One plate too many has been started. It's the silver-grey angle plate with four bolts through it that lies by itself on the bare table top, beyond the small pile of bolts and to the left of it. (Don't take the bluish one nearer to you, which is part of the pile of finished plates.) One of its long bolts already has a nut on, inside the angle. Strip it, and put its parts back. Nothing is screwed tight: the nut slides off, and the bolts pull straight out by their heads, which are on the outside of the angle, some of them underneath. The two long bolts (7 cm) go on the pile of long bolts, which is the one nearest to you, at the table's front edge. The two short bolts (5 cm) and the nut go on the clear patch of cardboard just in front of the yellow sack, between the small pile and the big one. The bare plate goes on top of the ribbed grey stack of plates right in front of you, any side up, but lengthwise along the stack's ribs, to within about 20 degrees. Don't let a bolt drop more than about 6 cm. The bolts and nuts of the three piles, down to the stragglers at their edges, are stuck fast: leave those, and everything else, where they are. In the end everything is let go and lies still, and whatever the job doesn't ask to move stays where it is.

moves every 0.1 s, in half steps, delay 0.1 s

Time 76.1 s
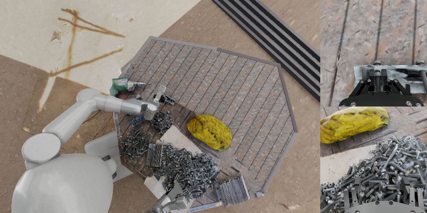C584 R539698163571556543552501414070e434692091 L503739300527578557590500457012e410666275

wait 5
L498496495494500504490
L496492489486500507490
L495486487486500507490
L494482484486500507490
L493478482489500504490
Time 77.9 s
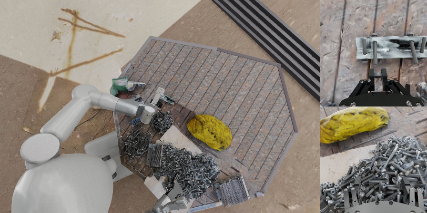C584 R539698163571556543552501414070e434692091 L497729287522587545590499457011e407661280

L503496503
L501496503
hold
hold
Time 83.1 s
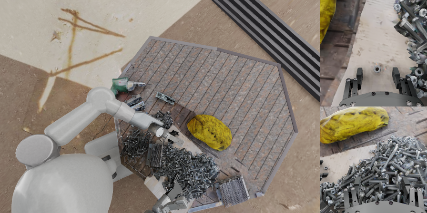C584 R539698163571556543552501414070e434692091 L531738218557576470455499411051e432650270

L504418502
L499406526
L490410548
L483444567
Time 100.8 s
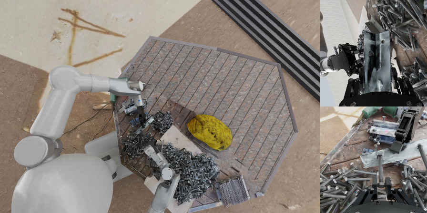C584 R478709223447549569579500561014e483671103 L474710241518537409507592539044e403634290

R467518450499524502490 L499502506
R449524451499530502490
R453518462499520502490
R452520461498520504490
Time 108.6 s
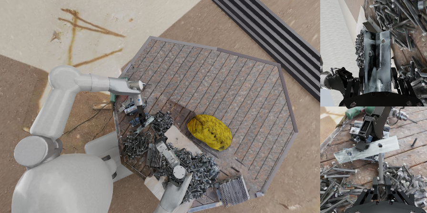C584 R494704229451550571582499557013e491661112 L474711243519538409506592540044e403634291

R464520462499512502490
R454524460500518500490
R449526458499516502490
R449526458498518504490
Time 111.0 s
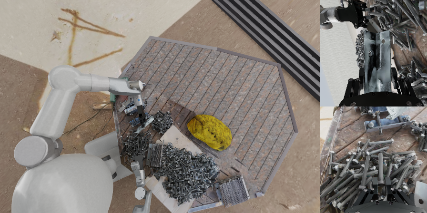C584 R464728201483550585598500520013e466667070 L473710242519538409506592539044e403634291

hold
hold
hold
R498500499500500500514 L506500492501494507490
R498500499500500500512 L512500483502490514490
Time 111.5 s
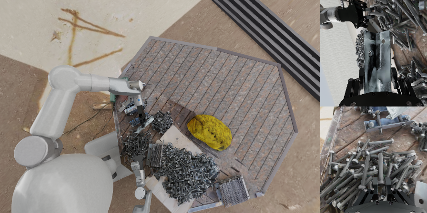C584 R464728201483550585598500520013e466667070 L474711242519538410505592540044e403634291

R498498499500500500510 L518498473504486521490
L524498467506482527490
R505476493 L521496461506482527490
R509454489 L522496460506482527490
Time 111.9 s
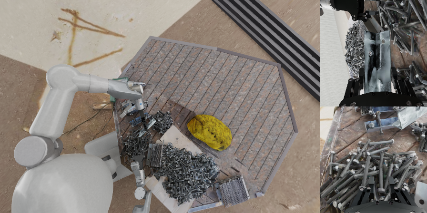C584 R463727201483549585598500520024e466666070 L478711236523545414484589542044e402632291

R521438483 L518496464507484525490
R525434478 L515498467506486522490
R527442479501502498500 L514498473505488518490
R535456470501506498500 L512500473505490518490
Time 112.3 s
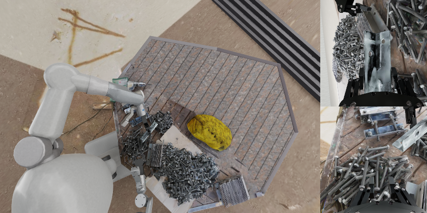C584 R466715198483549585598500519024e467659065 L482711230525552418462583542044e404629291

R545468457500508500500 L514500469506488520490
R545474457498506499500 L513500471505488518490
R546484455498508499500 L514498469505490518490
R552486453501510498500 L512500468506488520490e515496496
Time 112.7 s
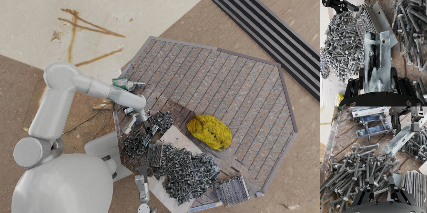C584 R475709190487549586599500515024e466650059 L485711224525558423447575540044e408625290

R548492451500508500500 L512500468505488518490e511504496
R549494449500508500500 L511500465503488517490
R554492447498510499500 L510502463504488519490
R550494450498510499500 L510500463504488519490
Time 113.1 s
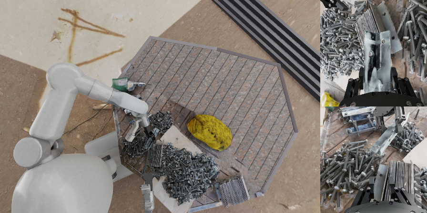C584 R483707182491548588600500510024e464643055 L487711218524564427435566537044e411624288

R550492452501508498500 L510500463504488519490
R551492448500508500500 L509502460506488520490e525502489
R550494452498510499500 L509500460505490518490e523506488
R550492452498510499500 L509500456503488519490
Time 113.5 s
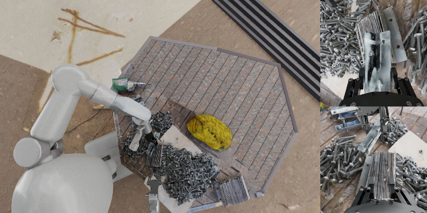C584 R493705172497547588600500503024e462635052 L489712211521570431422554531044e416622286

R551490448500510500500 L507502455506488520490
R552492451500508500500 L506500457505490518490
R550492452500508500500 L508500458505488518490
R552488451501510498500 L510506457506486520490
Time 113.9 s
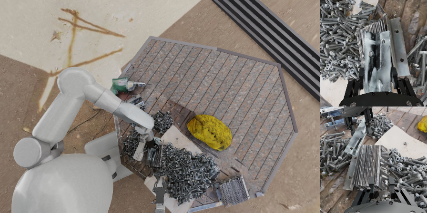C584 R504703162503547588600501496024e460628051 L491712201517575436411540523044e424622282

R552490453499510497500 L509504456505490518490
R544492460498508499500 L510522457504492515490
R533490469 L512536459503492512490
R528492477501504498500 L508538462503492512490
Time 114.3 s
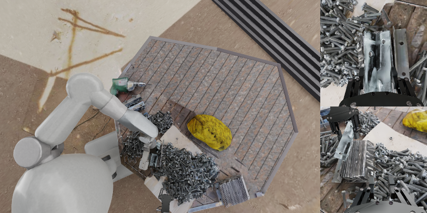C584 R513701153508547588600500490024e459625050 L493714193512578439405528517044e431622276

R523492482 L507530470502494510490
R511496490 L506526481
R506496496 L505524489
L503522493
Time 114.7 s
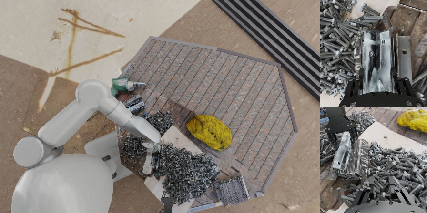C584 R516701150510547588599500489024e459624050 L494720187510580440404522514044e436626271

L502520495
L502516496
L502514496
L502514496e501516498
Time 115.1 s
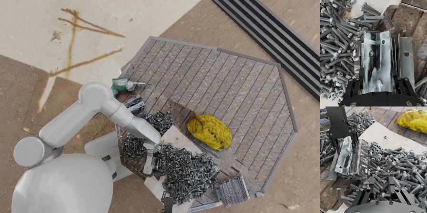C584 R516700150510547588599500489024e459624050 L495723186510580440403522514044e437628270

L503516497e501518498
L503512499
L502508501
L499504502
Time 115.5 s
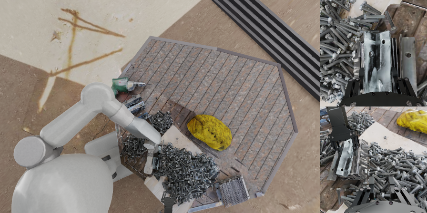C584 R517700150510547588599499489024e459624050 L495725185510580440403522514044e438630269

L499504502
L499504502
L499504502
L499504502
L499504502
L499504502
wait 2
L499502502500500500525
L499502502500500500525
L500500500500500500522
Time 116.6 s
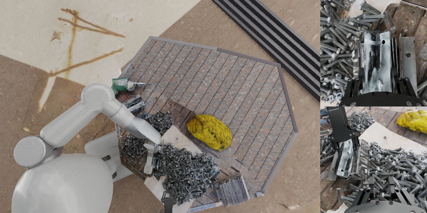C584 R517700150510547588599499489024e459624050 L495726185510580440404522514054e438631269

L502496501500498500506
L500486500
L500474500
L502450501
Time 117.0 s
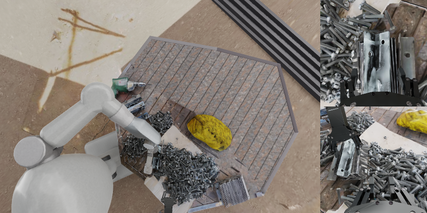C584 R517700150510547588599499489024e459624050 L495725185510580441403522513068e437630270

L503434503
L504446530496492498500
L502466560494484499500
L499480567494480499500
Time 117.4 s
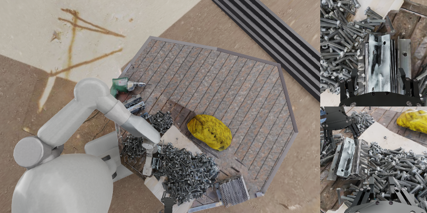C584 R517700150510547588599499489024e459624050 L494715189512579440403522510068e433625274

L498488565494480499500
L495494570493480501500
L497498575493478501500
L498498574493478501500
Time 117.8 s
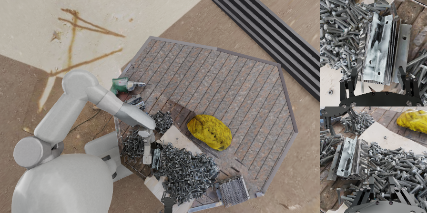C584 R517700150510547588599499489024e459624050 L494714203520576439402521495068e423625282

L496498573493478501500
L496500573493478501500e441516529
L494500572490480502500e441518524
L494502572490480502500
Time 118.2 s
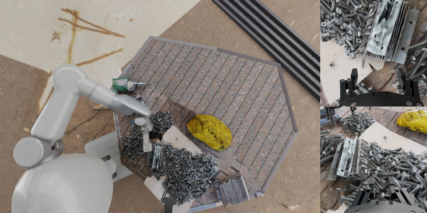C584 R517700150510547588599499489024e459624050 L493714218528574438404520480068e412626288

L497502575493478501500
L495500575493478501500
L495500575493478501500
L495502575493478501500
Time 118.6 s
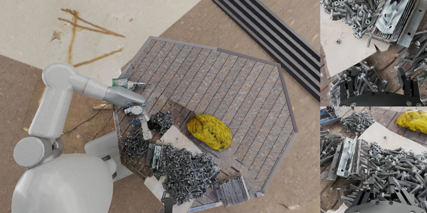C584 R517700150510547588599499489024e459624050 L492715232536571439408517465068e402628291

L495502575493478501500
L495502576493478501500
L495502575493478501500
L495502575492478503500
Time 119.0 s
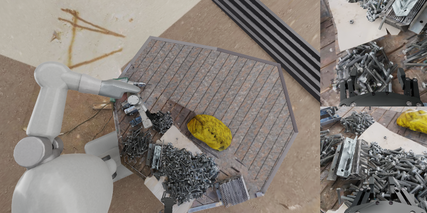C584 R517700150510547588599499489024e459624050 L491715247545568442414514451068e394629293

L495502575492480503500
L495502575493480501500
L495502575494478499500e469512501
L495500576493478501500e471512500
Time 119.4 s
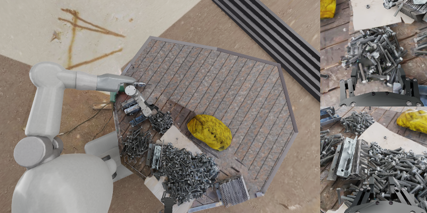C584 R517700150510547588599499489024e459624050 L490716262552566446422510438068e389630293

L495502575493478501500
L497502575493478501500
L495500575493478501500
L495500575493480501500
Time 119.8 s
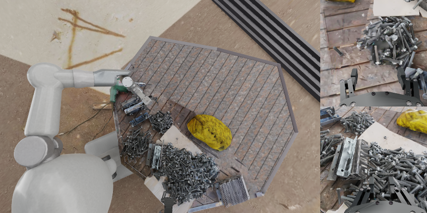C584 R517700150510547588599499489024e459624050 L489717277559564451433506426068e385631293

L494508572493480501500
L497514566496482500500
L497516551496486500500
L500512539496488500500
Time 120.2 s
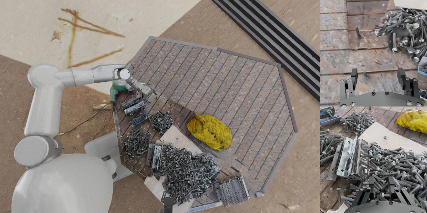C584 R517700150510547588599499489024e459624050 L488719290564563456442502418068e384633293

L500506520498494499500
L501510507
L503516503498498499500
L503520503
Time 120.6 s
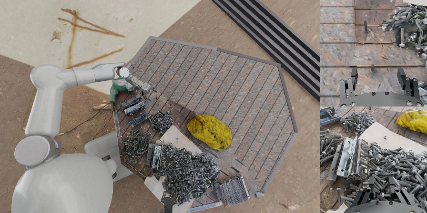C584 R517700150510547588599499489024e459624050 L487722295567562458447501416068e386634293

L503516503
L501512503
L502510501
L502510501
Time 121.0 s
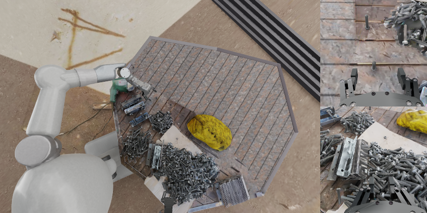C584 R517700150510547588599499489024e459624050 L487725296567562459447500415068e388636293

L502510501
L501510503500498500500
L502504501
hold
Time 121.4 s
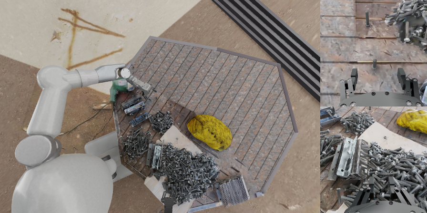C584 R517700150510547588599499489024e459624050 L487728296567562459448500415068e389637293

L503498499
L503498499
L503498499
L503496499
L503496499
L503496499
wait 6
L509512495498500499463
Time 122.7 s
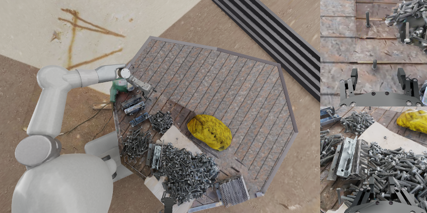C584 R517700150510547588599499489024e459624050 L487727296567562459448500415068e389637292

L517524492498498499463
L519532487500500500474
L518528488500500500493
L515524491
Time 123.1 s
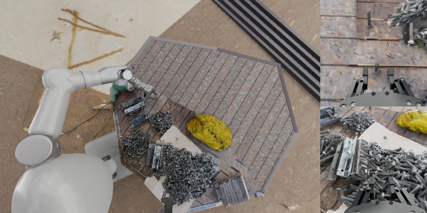C584 R517700150510547588599499489024e459624050 L490731295568561459449500414032e392639292

L510518493
L509514495
L509512495
L509512495
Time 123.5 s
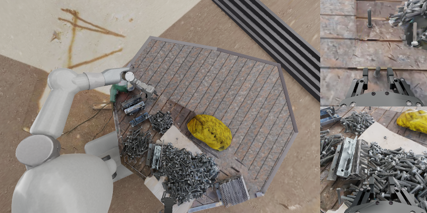C584 R517700150510547588599499489024e459624050 L493734294568561460449500414032e396642291

L507512494
L507512494
L509512495
L505508498
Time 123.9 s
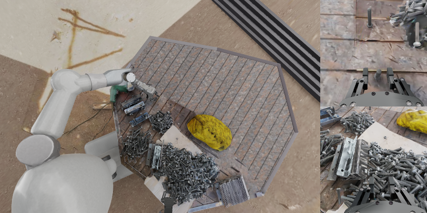C584 R517700150510547588599499489024e459624050 L494736293568561460449500414032e397644290

L502504496
hold
hold
hold
L499502497500500500468
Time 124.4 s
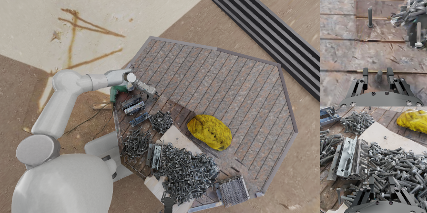C584 R517700150510547588599499489024e459624050 L495737293568561460449500414032e398644290

L499500497500500500468
L500500500500500500480
L499500502502500501494
L499500502502500501494
